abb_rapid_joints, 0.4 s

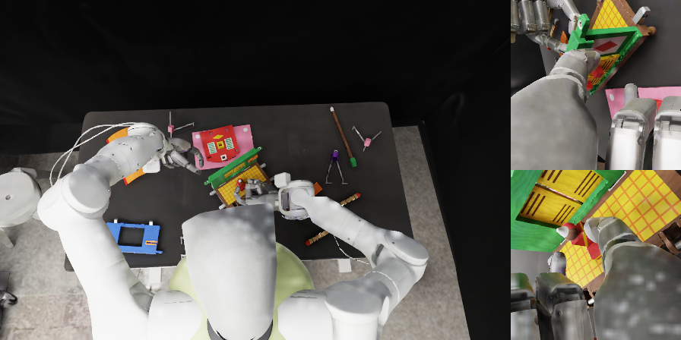R joints 40 -46 21 101 125 -36 1, 401 -7 95, 77 54 -34, 55 -83 -6, 34, tips -43 -71 201, -39 -111 199, -20 -74 103, 1 -77 96, 20 -84 87. L joints 112 -28 -64 72 -20 30 10, 453 142 123, -57 -54 -61, 71 4 -70, 41, tips -47 69 201, -46 119 201, -20 74 102, 0 76 96, 18 82 86. Camera 58 -20 1217, 33 -2 -94, -3 -100 1
T_ROB_R: MoveAbsJ [40.1,-45.7,21.0,101.1,124.7,-36.0,0.5], vmax, fine, tool0;
T_ROB_R: g_MoveTo 33.6;
T_ROB_R: Set_thumb [-42.7,-71.0,200.7];
T_ROB_R: Set_index [-39.0,-111.3,198.9];
T_ROB_R: Set_middle [-19.7,-74.2,102.8];
T_ROB_R: Set_ring [0.9,-77.1,96.3];
T_ROB_R: Set_little [20.2,-84.1,86.8];
T_ROB_L: MoveAbsJ [111.8,-28.4,-63.7,71.6,-20.2,30.0,10.0], vmax, fine, tool0;
T_ROB_L: g_MoveTo 40.5;
T_ROB_L: Set_thumb [-47.4,68.7,200.7];
T_ROB_L: Set_index [-46.2,119.2,201.4];
T_ROB_L: Set_middle [-19.6,73.8,101.6];
T_ROB_L: Set_ring [0.2,75.7,96.3];
T_ROB_L: Set_little [17.6,81.8,86.1];

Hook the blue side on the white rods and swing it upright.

T_ROB_R: MoveAbsJ [40.9,-47.8,21.0,102.9,122.7,-36.5,0.9], vmax, fine, tool0;
T_ROB_R: g_MoveTo 36.4;
T_ROB_R: Set_thumb [-42.3,-71.9,200.4];
T_ROB_R: Set_index [-38.8,-110.7,198.7];
T_ROB_R: Set_middle [-19.7,-74.1,102.8];
T_ROB_L: MoveAbsJ [114.8,-32.4,-66.0,78.2,-24.5,24.4,10.7], vmax, fine, tool0;
T_ROB_L: g_MoveTo 39.9;
T_ROB_L: Set_thumb [-47.5,68.6,200.8];
T_ROB_L: Set_index [-46.5,120.0,201.6];
